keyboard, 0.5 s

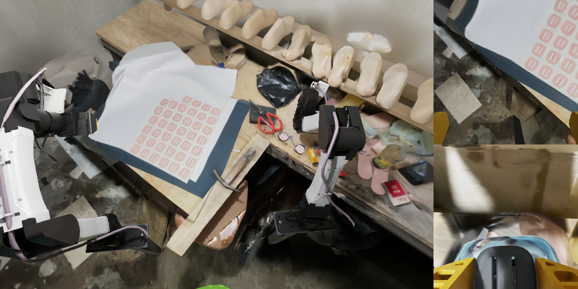R 421 766 665, 56 25 79, 82 -2 -57, 44. L -430 557 373, -6 87 48, 100 1 10, 94. Camera 864, -1 87 49, 100 1 0

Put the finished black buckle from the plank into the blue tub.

R> f1 x5
